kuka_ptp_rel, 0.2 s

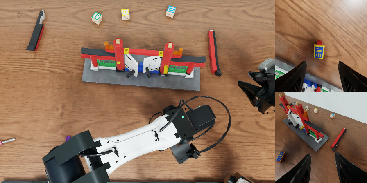R joints -32 73 53 -42 -57 -57, 306 -278 218, 67 55 -50, 64 -77 0, 44. L joints -65 108 79 -57 -9 81, 183 -60 82, 18 2 -98, -57 82 -9, 61. Camera 31 37 885, 33 -1 -94, 1 -100 1

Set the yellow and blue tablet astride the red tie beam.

R: GRIP(44.3)
L: PTP_REL {A1 -0.57, A2 2.02, A3 2.38, A4 -0.89, A5 -0.65, A6 0.35}
L: GRIP(62.0)
